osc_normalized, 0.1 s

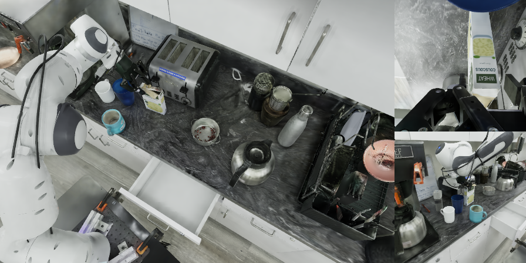R 598 261 150, 17 -59 -79, 96 29 -1, 52. Camera 245 -328 1021, 34 29 -89, 65 -76 0

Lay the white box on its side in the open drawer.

[0.000, 0.000, 0.000, 0.000, 0.000, 0.000, 0.48]
